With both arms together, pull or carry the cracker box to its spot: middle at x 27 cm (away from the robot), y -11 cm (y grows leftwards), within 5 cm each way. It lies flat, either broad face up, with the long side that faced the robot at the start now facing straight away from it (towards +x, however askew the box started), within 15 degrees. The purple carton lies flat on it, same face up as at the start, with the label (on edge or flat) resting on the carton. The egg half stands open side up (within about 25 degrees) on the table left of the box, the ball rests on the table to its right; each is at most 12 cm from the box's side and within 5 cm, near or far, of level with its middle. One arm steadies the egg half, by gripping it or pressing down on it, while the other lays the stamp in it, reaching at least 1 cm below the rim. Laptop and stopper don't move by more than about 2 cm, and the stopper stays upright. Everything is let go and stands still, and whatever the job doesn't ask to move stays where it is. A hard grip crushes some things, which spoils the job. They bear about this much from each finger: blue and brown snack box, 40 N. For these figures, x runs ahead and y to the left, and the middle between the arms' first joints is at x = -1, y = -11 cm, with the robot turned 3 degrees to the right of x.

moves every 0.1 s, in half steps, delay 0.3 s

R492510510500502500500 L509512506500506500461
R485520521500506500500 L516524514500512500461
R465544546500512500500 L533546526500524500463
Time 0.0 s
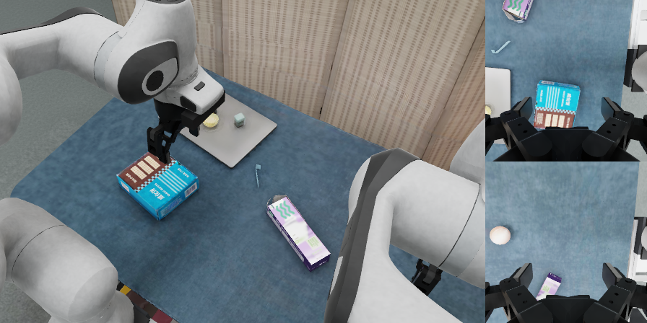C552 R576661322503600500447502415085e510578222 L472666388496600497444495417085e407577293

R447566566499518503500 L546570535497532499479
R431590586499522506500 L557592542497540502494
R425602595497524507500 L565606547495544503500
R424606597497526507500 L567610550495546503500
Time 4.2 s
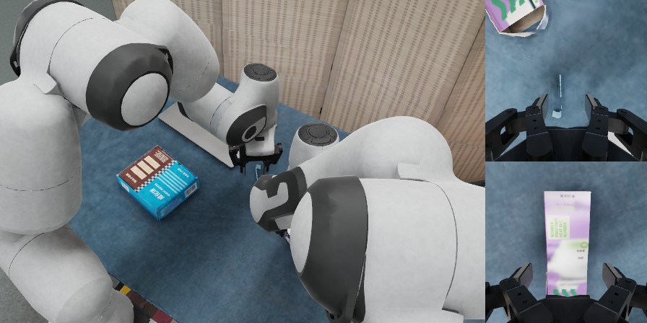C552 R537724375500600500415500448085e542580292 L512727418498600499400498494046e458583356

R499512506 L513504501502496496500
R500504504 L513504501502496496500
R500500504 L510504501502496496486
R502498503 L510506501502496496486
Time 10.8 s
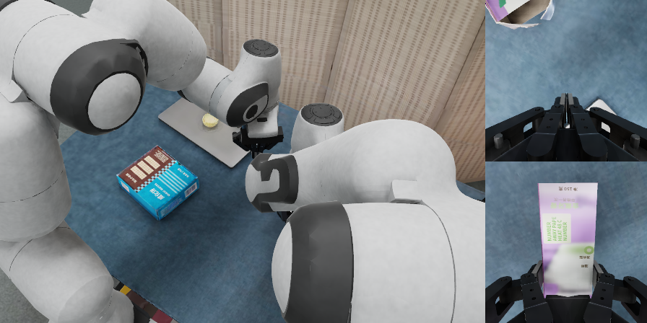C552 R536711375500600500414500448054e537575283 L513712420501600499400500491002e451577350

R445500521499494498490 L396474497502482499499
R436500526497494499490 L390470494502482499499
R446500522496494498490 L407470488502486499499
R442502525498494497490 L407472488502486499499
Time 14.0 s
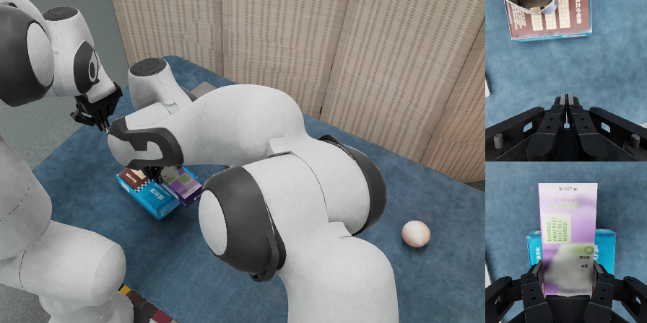C552 R456711406497600499431497428054e518599315 L412703437499600501426500432002e424571341

R485514528503500493490 L472494494496492498499
R492516524503500493490 L477496493496492498499
R497510521501500494490 L484498493496494498499
R502506518 L490500492495496496499
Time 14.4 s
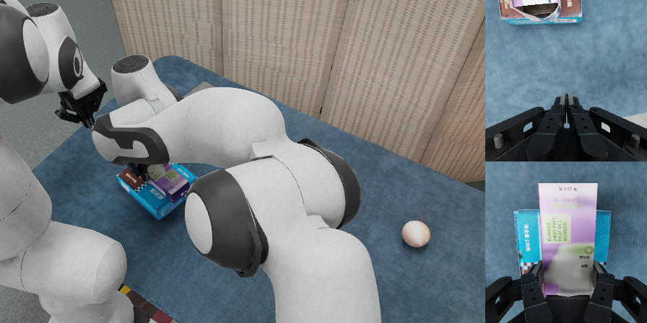C552 R448713409498600499433497426054e513605318 L404701438499600502430501428002e423571341

R505502516504502495490 L496502490495498496499
R509502514504502495490 L499504491495498496499
R509504514504502495490 L502504492495498496499
R506504513504500495490 L502502492495498496499
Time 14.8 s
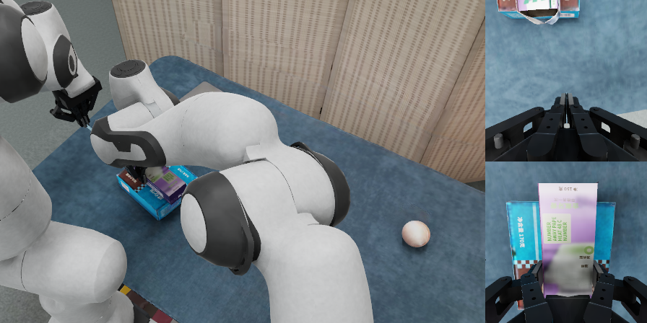C552 R446717410498600498433497426054e512609320 L401700438499600502432501427002e422571341

R506504513504500495490 L503502493
R506502513504500495490 L505500497
R506502513504502495490 L507500500
R506502513504502495490 L508500502
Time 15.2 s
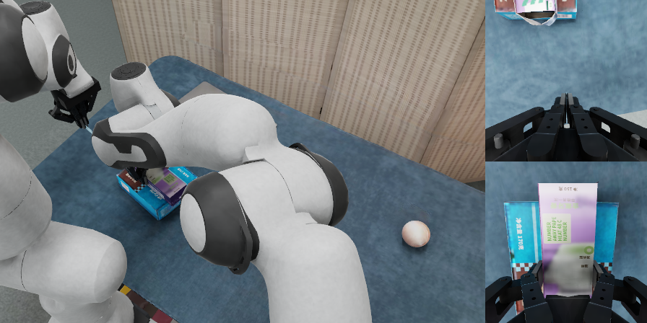C552 R447719410498600498433497426054e511610321 L401701437499600500432500427002e422571342

R506502513504502495490 L508500502
R507500512 L506500501
R507500512
R506500510
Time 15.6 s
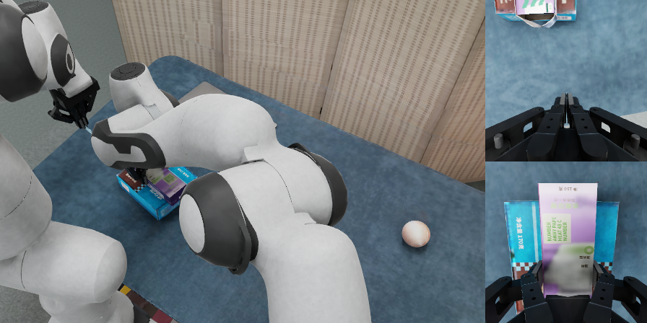C552 R447719410498600498433497426054e511610321 L401700437500600500432500427002e422571342

R507500507
R505500504
R506500501
R504500500
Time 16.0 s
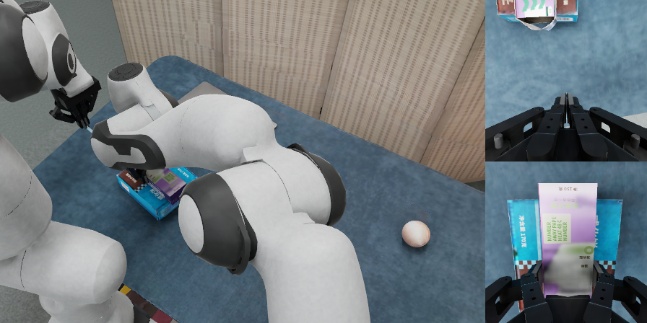C552 R447719412500600499432500426054e511611321 L402701437501600500432500427002e422571342

R503500498
R503500498
R503500498
hold
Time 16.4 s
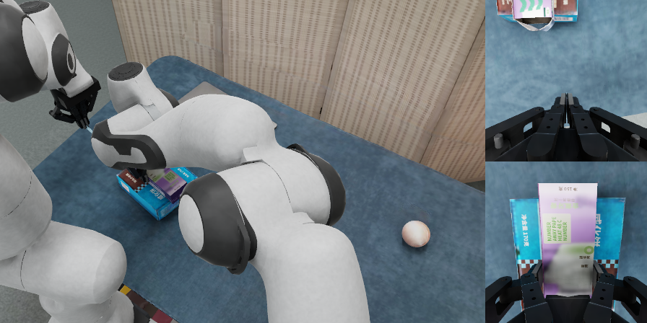C552 R447719412500600500432500427054e511611321 L402700437501600500432500427002e422571342

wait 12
R499500498501498502514
R499500498501498502508
R498500497501498502526
R496498498501498502520
R493490500501498502521
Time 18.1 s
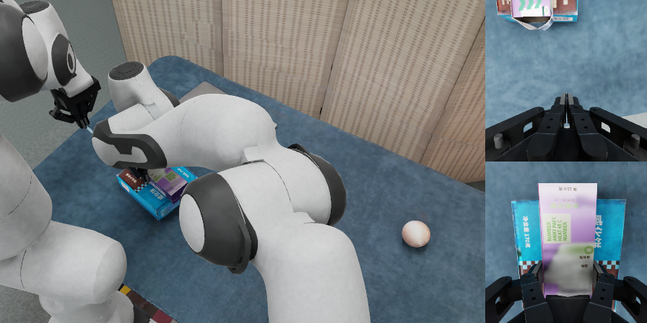C552 R448719412501600499432500427057e511611321 L402700437501600500432500427002e422571342

R490486504502498503510
R493462504502498503505
R496440505
R517420501
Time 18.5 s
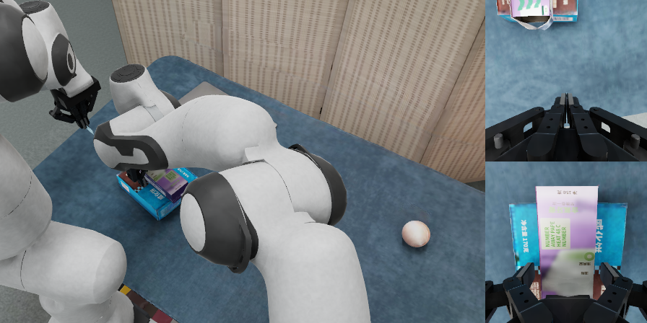C552 R448720411501600498432500427083e511611321 L402700437501600500432500427002e422571342

R538408493
R544416484
R566442470
R579468457
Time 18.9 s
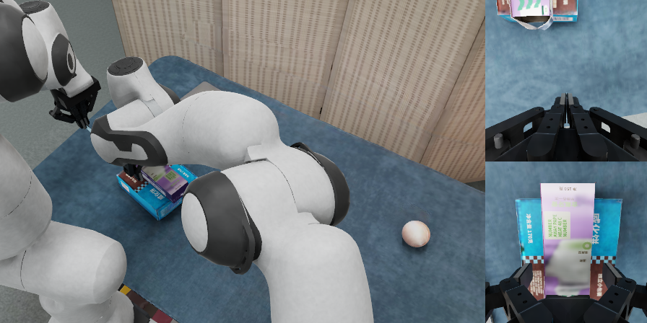C552 R448714413500600501433500426085e512609320 L402700437501600500432500427002e422571342

R592486451494502502500
R568494457
R569494459
R569492459
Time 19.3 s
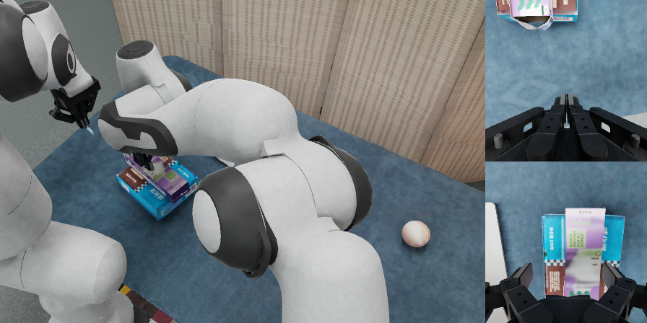C552 R457705412501600501433502426085e517602316 L402700437501600500432500427002e422571342

R579488457
R560488464
R566486463499500506500
R571488462
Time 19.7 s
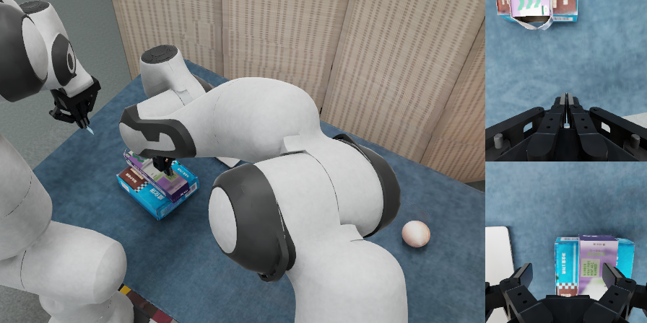C552 R469706409502600500433501426085e522596313 L402700437501600500432500427002e422571342

R580490459499498506500
R561490466
R566490466502498506500
R568490465503496508500
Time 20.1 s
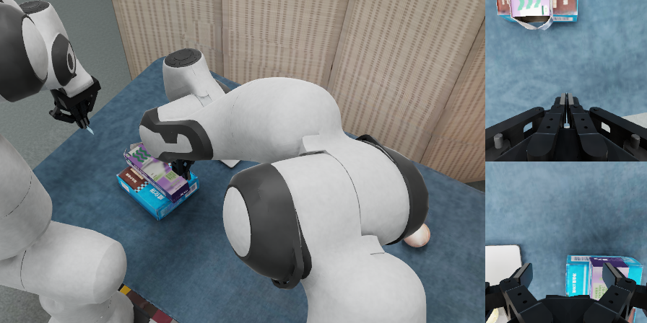C552 R480706406501600500433501425085e526592309 L402700437501600500432500427002e422571342

R578490463503494508500
R561490466502498506500
R567488467502498506500
R569488466500498507500
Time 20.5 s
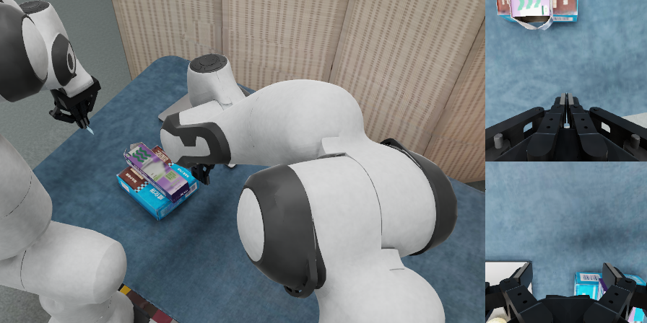C552 R491706403500600501436501424085e530588305 L402700437501600500432500427002e422571342

R577490465501496509500
R559490470502498506500
R563490469502498506500
R565490468503498508500
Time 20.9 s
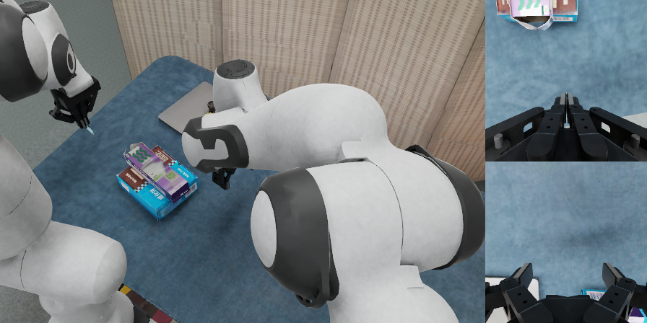C552 R502707400499600501438500422085e533585301 L402700437501600500432500427002e422571342

R574490468503496508500
R558490473503498505500
R565490471503498505500
R567490472504498507500
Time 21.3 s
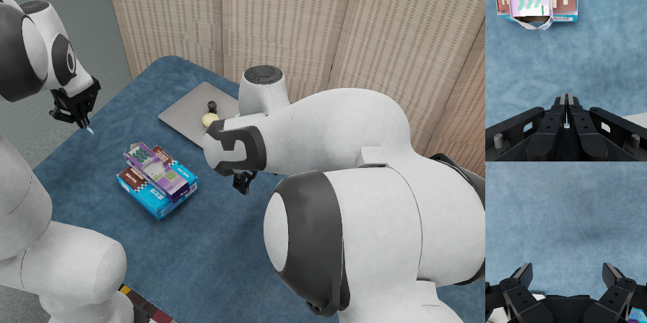C552 R513707397498600501440500420085e536583297 L402700437501600500432500427002e422571342

R578490470504496507500
R562488475503498505500
R567488475503498505500
R568490473504498507500
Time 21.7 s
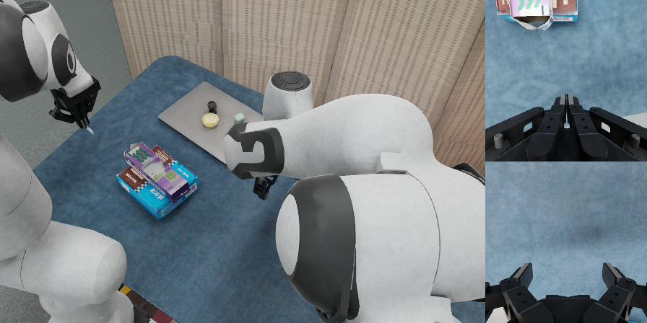C552 R523708394496600502443499418085e539581294 L402700437501600500432500427002e422571342

R579490472504498507500
R563490477503500505500
R568490476503498505500 L510502494
R569490475504498507500 L523502488
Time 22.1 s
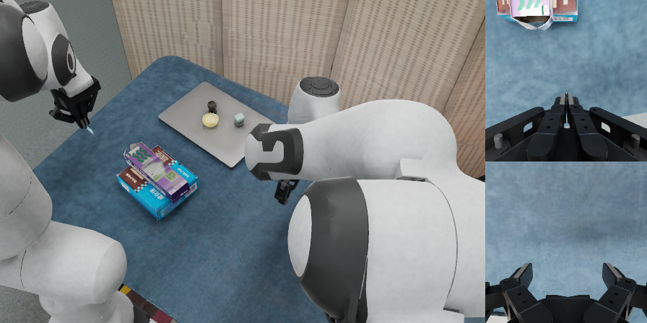C552 R534708391495600502445499416085e541580291 L402700437501600500432500427002e422571342

R578490474506496506500 L533502481
R562490478505500504500 L530502481
R566490477505500504500 L545500470
R568490476504498507500 L559498458
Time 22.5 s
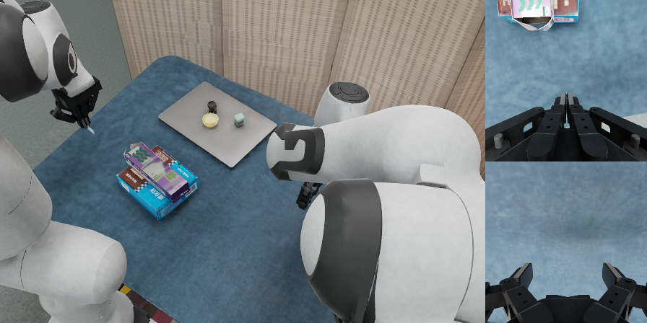C552 R545708388493600502448498415085e544579289 L403701437501600500432500427002e422571342

R578490474506496506500 L576496448
R561490480505498504500 L563490453
R564490478505500504500 L566488451506502501499
R566490477504498507500 L569486447507502503499
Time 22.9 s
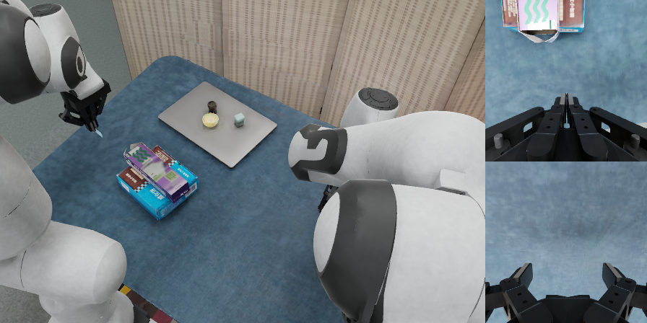C552 R556709385492600503450498413085e546579288 L409702435501600498433499426002e423571341

R577492475504498507500 L577488442507502503499
R561492480504498507500 L562488452507502503499
R565492480504498507500 L563488451508502502499
R567492482504498507500 L565490450508502502499
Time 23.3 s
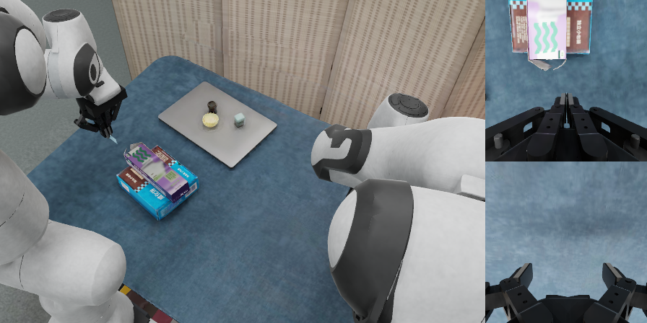C552 R567709382491599504453499412085e549579286 L419703430501600497433498426002e423570337

R577494480504498507500 L576490445508502502499
R558492487503498508500 L560490453507502500499
R564494488503498508500 L557494455507502500499
R568494492503498508500 L552496458508502502499
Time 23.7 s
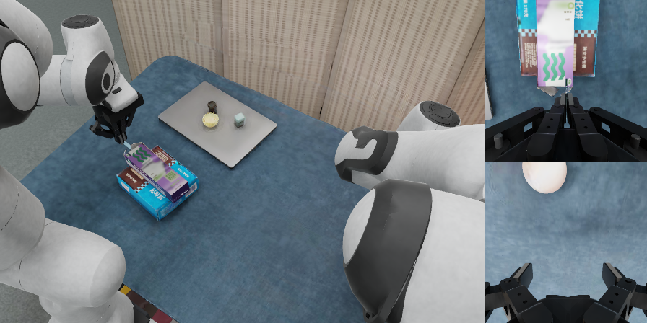C552 R579709378490599505456500410085e552579285 L429702425501600497433498426002e423570332

R577496494504496510500 L555500456507500503499
R563500498504498510500 L545500462507502503499
R559502500502498511500 L532504468507502500499
R552504503502500511500 L518508477507502500499
